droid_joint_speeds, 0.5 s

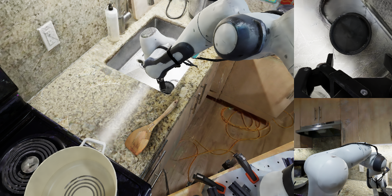R joints -1 76 14 -69 -37 135 -50, 677 79 69, -4 -21 -98, -99 13 1, 82. Camera 22 424 939, 55 -22 -80, -38 -93 0

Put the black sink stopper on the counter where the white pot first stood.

[0.02, 0.18, -0.01, 0.20, 0.00, 0.00, -0.03, 0.01]
